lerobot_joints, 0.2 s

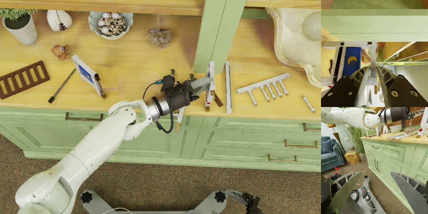R joints -125 -6 48 -97 54 -50 20, 221 -213 -14, 54 79 -31, 79 -60 -16, 67. L joints 49 -77 -26 -56 -127 24 -18, 568 -180 128, 45 -89 -1, 0 -1 100, 13. Camera 85 -26 1048, 40 0 -92, 0 -100 0
{"right_j1.pos": -125.2, "right_j2.pos": -6.3, "right_j3.pos": 47.6, "right_j4.pos": -97.2, "right_j5.pos": 53.7, "right_j6.pos": -50.3, "right_j7.pos": 19.7, "right_grip.pos": 86, "left_j1.pos": 48.6, "left_j2.pos": -76.9, "left_j3.pos": -26.4, "left_j4.pos": -56.3, "left_j5.pos": -127.2, "left_j6.pos": 24.0, "left_j7.pos": -18.2, "left_grip.pos": 17}

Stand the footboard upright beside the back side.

{"right_j1.pos": -122.5, "right_j2.pos": -3.5, "right_j3.pos": 50.1, "right_j4.pos": -101.0, "right_j5.pos": 47.2, "right_j6.pos": -44.0, "right_j7.pos": 15.4, "right_grip.pos": 64, "left_j1.pos": 48.6, "left_j2.pos": -76.9, "left_j3.pos": -26.4, "left_j4.pos": -56.4, "left_j5.pos": -127.2, "left_j6.pos": 24.0, "left_j7.pos": -18.1, "left_grip.pos": 31}
